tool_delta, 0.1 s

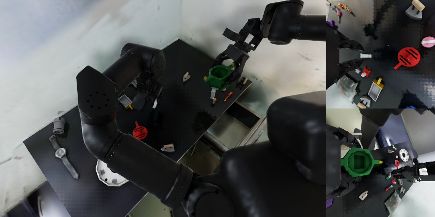R 250 581 551, -46 81 -36, -41 16 90, 84. L -31 705 523, 12 97 22, -91 1 42, 29. Camera 767, 1 83 56, 100 -1 0

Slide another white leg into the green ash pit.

R500500500500500500459 L503504507500501500501
